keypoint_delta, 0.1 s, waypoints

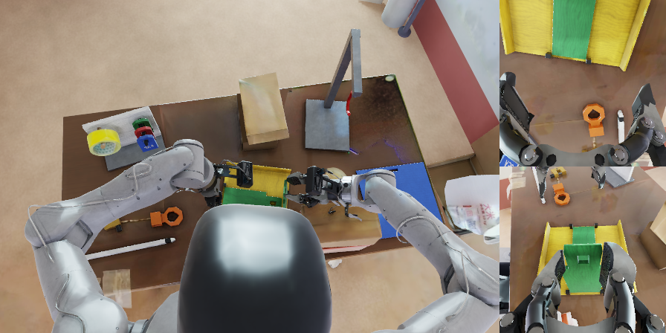R 121 1039 330, -94 32 13, 14 0 99, 42. L -70 1090 329, 27 96 0, 4 -1 -100, 119. Camera 1224, 1 93 35, 100 -1 0

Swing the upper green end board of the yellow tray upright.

R500500500501500506500500493 L500500501501500507499500497
